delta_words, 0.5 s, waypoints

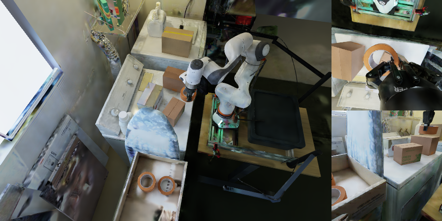R 151 1023 718, -3 100 4, -10 4 -99, 20. Camera 1257, -1 85 52, 100 1 0

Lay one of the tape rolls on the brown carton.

R left 29 down 10 away 167 tipnear 2 ccw 11 close 20
